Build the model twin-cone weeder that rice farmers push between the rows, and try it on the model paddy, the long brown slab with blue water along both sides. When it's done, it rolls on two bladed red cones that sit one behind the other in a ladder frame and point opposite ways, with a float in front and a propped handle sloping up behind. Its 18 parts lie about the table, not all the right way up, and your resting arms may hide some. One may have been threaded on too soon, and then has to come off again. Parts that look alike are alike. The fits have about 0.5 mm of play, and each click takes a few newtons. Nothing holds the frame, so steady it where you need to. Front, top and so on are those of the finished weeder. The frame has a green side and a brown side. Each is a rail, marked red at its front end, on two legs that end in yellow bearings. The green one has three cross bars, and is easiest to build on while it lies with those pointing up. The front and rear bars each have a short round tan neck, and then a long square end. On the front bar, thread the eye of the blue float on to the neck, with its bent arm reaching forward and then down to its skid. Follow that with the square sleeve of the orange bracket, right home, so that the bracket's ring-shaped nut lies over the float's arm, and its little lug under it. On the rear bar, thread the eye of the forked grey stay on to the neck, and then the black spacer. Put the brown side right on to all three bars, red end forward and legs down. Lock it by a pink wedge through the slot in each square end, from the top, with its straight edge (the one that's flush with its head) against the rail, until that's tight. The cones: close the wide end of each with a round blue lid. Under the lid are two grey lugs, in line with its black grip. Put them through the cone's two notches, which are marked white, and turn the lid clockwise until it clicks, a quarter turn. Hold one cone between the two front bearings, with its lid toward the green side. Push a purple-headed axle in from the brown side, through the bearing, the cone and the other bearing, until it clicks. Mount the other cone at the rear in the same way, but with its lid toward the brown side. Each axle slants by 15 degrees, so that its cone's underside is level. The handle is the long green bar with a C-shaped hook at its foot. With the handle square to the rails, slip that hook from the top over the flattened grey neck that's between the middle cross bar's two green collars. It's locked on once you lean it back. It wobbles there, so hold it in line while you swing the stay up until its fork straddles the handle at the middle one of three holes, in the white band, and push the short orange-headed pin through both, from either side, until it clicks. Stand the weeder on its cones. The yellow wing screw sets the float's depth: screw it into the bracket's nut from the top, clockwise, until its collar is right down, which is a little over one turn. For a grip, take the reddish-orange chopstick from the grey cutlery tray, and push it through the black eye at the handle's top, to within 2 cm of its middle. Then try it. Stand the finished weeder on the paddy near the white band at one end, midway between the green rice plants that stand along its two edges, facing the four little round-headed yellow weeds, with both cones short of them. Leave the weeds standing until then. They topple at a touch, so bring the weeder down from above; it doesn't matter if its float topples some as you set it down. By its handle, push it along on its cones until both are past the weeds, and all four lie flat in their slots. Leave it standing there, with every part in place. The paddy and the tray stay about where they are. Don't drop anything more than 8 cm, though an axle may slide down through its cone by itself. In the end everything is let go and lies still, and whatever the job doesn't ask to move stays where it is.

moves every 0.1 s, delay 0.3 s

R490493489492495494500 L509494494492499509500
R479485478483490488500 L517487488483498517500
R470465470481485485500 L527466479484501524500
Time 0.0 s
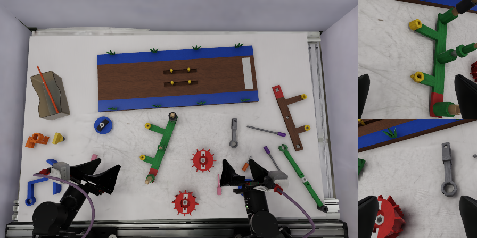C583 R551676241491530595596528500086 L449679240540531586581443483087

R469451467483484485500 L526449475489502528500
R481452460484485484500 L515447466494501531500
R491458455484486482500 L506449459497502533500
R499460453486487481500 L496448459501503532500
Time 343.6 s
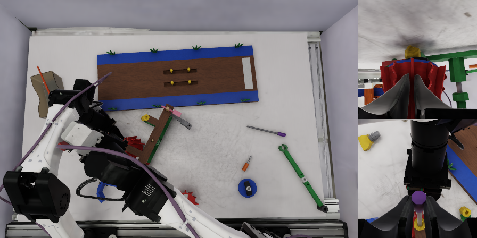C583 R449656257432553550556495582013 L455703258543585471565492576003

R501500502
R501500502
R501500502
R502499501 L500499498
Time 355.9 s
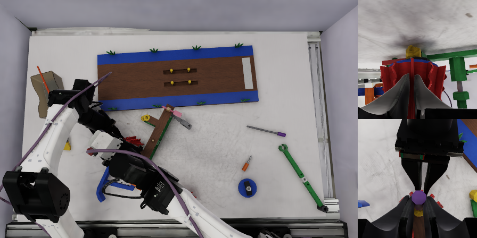C583 R456676254433556549556495583012 L454703258543586471565492576003

R508514496497501496490
R509516495497501495490
R510517494496501494490
R511518493496501494490
R513520492495501493490
R514521492495501492490
R515523491494501491490
R516524490494501491490
R517525489493501490490
R517525490493501490490
R517524490493501490490
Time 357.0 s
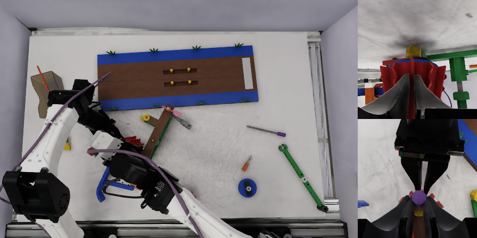C583 R456677254433556549556495583012 L454703258543585471565493576003

R517524490493501490490
R517524490493501490490
R517524490494501490490
R517524490493501490490
R517524490494501490490
R516524490494501491490
R516523490494501491490
R515522491494501491490
R512515493495500493490
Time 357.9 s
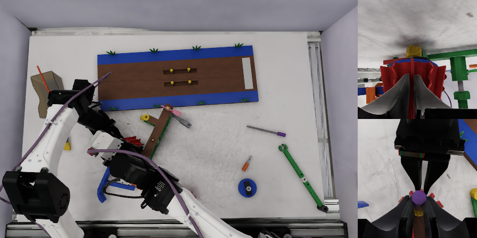C583 R456677254433556549556495583012 L454703258543585471565493576003

R511513493496500493490 L498500501
R511513493496500493490 L498500501
R507507497497500496490 L498500501
R503502500499500499490
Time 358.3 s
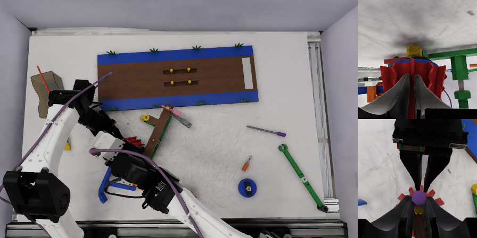C583 R457679253434558548556495583012 L455703258543585471565493576003

R502500501500500500514 L499500501501500500514
R501499502500500500514 L499500501501500500512
R502500501500500500513 L500500501501500500511
R501497503 L500501502
R494486504503500504500 L493486504501500501500
R493482504503500505500 L486471506499501503500
R504470500501500503500 L477463515507503515500
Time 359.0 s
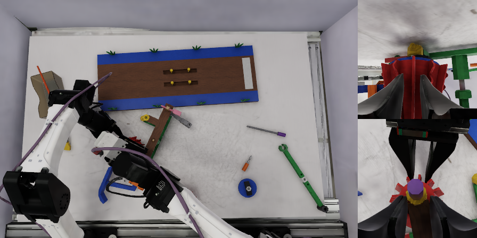C583 R460683252438563547556494583025 L454703257543585470565494576015

R514458497500501501500 L469462525515504527500
R534461500497504498500 L467464527524505542500
R548464506496507497500 L469458530532505552500
R562475512495511497500 L480438535542503553500
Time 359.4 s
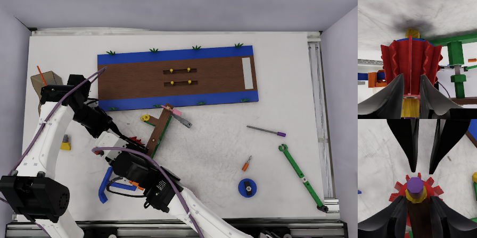C583 R461683251439565546556494583026 L451694262537589474566494574015

R573487517494514496500 L486419541550500551500
R579497513492516494500 L490411537553497543500
R584503511491518492500 L491410533553496537500
R586508505490518490500 L508427514546504532500
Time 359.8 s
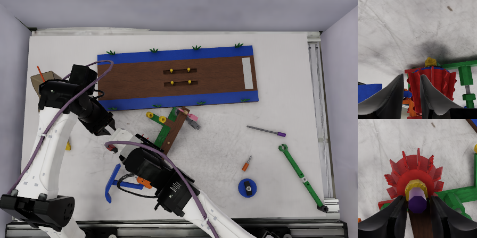C583 R478679251448574543561497580026 L449681268494600500573504568015

R585508498489518490500 L526440503541513530500
R580504490490517491500 L541459483535522529500
R578502485490517492500 L549471471531528529500
R576504475488517492500 L545477460532530529500
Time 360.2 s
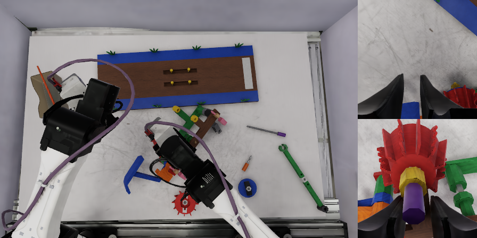C583 R502684252462584539571499570026 L451661269469589534577502564015

R572505469486517493500 L541474456535532527500
R566503464486517494500 L533475449539532524500
R561500463487518496500 L529474445542532521500
R555498459489518497500 L525485443541530511500
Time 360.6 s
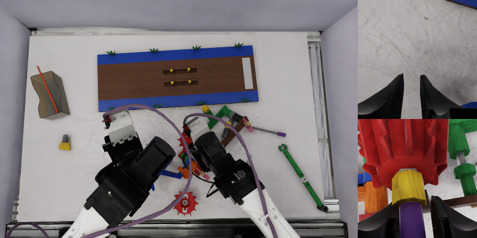C583 R532689244483595528583498556026 L470658249466568565594520529015

R553499454488519497500 L525494443538529503500
R544500453488518498500 L532510450529524492500
R538500456488517498500 L541520456522521483500
R526500467492514499500 L549530459513517476500
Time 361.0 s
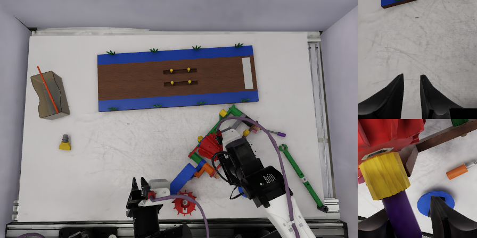C583 R554692229495599513592500540026 L478660225489542590593536495015

R517499478496511500500 L551539457506516471500
R506497493501507502500 L547540452501516469500
R499496503504504502500 L543543448497517467500
R495496510505503503500 L534543447495517470500
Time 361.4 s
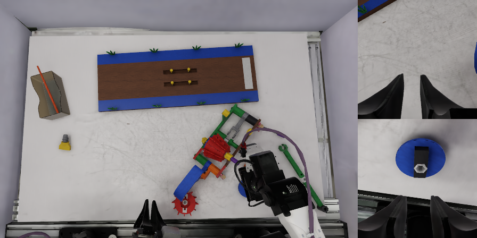C583 R566693216501600499596500527026 L486671211514533593591533475015

R494497512505502503500 L527540448493517471500
R494497512505502503500 L524529459492514475500
R494497512505502503500 L521522469492511478500
R494497512505502503500 L519513489495505484500
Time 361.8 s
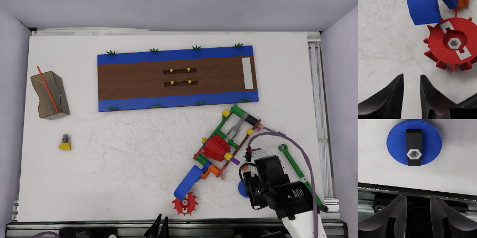C583 R568693213501600496597500524026 L494688196539531587587517454015

R494497512505501502500 L516510502498501490500
R495497512505501502500 L514503506500499492500
R496497510504500502500 L512497505501498493500
R497497507503500501500 L510494503501498493500
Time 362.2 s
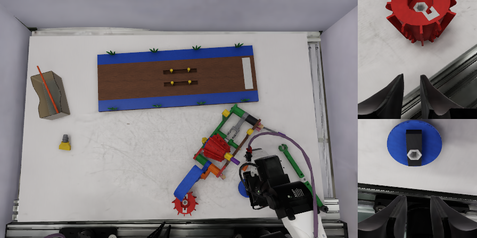C583 R568694213501600497597500523026 L496699188554531578581505442015

R498498504 L508493502501498493500
L506495502501497494500
L505495503501497494500
L503496503501497495500
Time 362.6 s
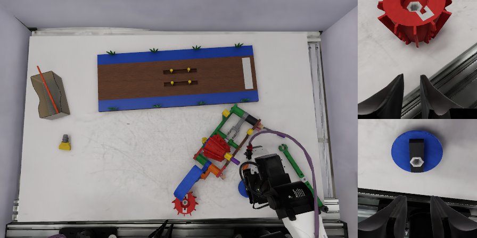C583 R567693216499600501598500522026 L498699188555530578581504442015

L503494503501497495500
L501494503501497496500
L500496503501498498500
L499498503
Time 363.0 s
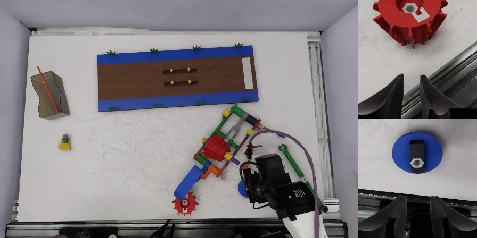C583 R566693216499600501598500522026 L499699188555529578581501442015

hold
hold
hold
hold
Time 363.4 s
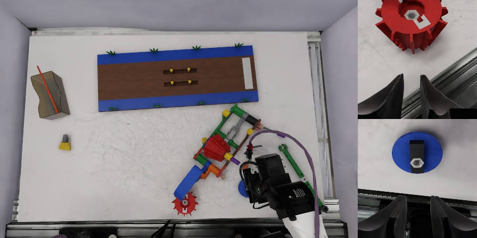C583 R566693216499600501598500522026 L500698189554527579583500444015

L499501498
L500501497
L500501497
L500501497
L500501497
L500501497
L500501498
L501500498
L502499497
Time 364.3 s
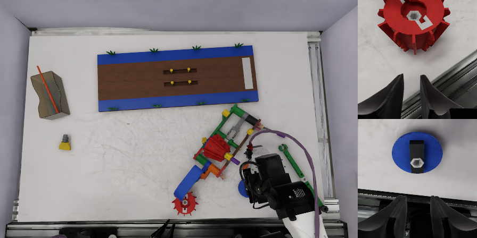C583 R566693216499600501598500522026 L499699189554527580583500444015

L502498497
L503498497
L503498498
L503497499
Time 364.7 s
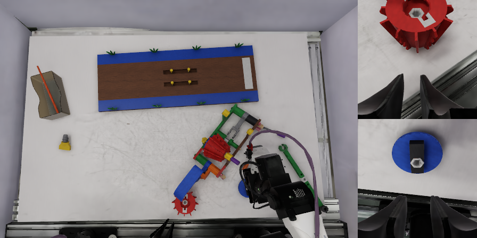C583 R566693216499600501598500522026 L499699189553528580583501444015

L503497499
L502498500
hold
hold
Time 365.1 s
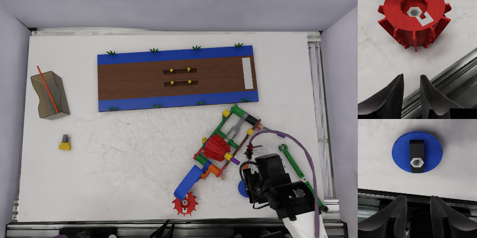C583 R567693216499600501598500522026 L499699189554528580583501444015

hold
L505498502500500498500
L509498504
L510498507
L510500509500501498500
L510501510
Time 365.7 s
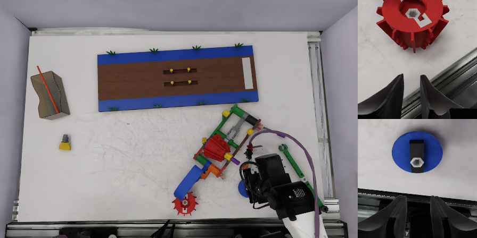C583 R567693216499600501598500522026 L500698189554527579582500443015

L510503509
L507507508499503500500
L506508508498503501500
L503509506498503502500
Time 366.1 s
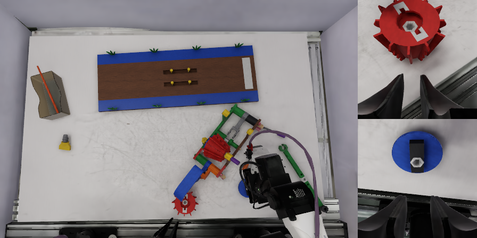C583 R567693216499600501598500522026 L503697191554524581584498445015

L501510506498503503500
L500511507499502503500
L500512507499502503500
L499511505499502503500
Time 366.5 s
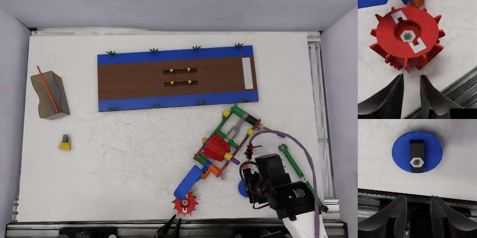C583 R567693216499600501598500522026 L505697194553524581584498445015

L499509502498503502500
L498507501498503502500
L498507501498503502500
L498507501499503502500
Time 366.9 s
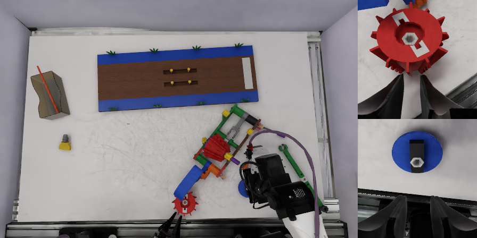C583 R567693216499600501598500522026 L505698195552525582584499446015

L497506501499502502500
L498505500
L500502500
hold
